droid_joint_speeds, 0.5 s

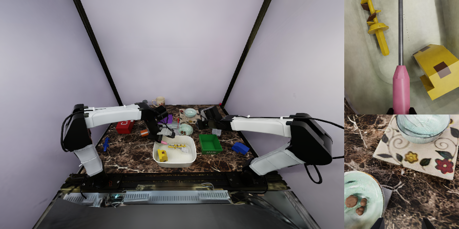R joints 38 81 48 -11 11 17, 326 -190 123, 67 27 -70, 29 -95 -9, 40. L joints -54 102 85 -64 10 48, 185 90 123, -6 -22 -97, -97 22 1, 16. Camera -170 14 643, 76 -1 -65, -1 -100 0

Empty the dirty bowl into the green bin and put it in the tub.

[-0.06, 0.07, 0.03, 0.00, -0.11, -0.06, 0.57, 0.02, 0.04, -0.10, 0.14, 0.00, 0.02, 1.00]
